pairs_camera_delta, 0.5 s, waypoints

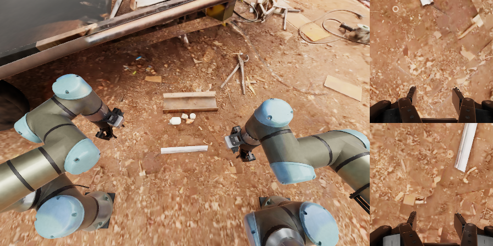R 221 113 631, 0 44 90, -27 -86 43, 59. L -306 36 670, 1 44 90, -35 84 -41, 56. Camera 759, 0 -44 -90

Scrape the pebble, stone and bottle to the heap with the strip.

done
